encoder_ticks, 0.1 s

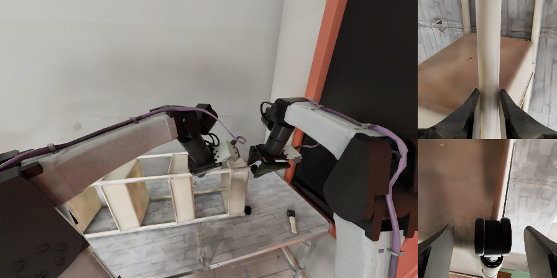R joints 8 106 114 -87 -9 86, 356 -120 248, 16 19 -97, -96 -20 -20, 60. L joints -32 86 93 -66 0 51, 308 75 262, 43 -25 -86, -90 -18 -40, 15. Camera -83 10 557, 92 8 -39, 7 -100 -3
2138,3255,3345,1054,1942,3025,60,1689,3031,3107,1293,2043,2630,15

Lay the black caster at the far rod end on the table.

2137,3258,3349,1046,1946,3027,60,1689,3031,3108,1293,2043,2630,0
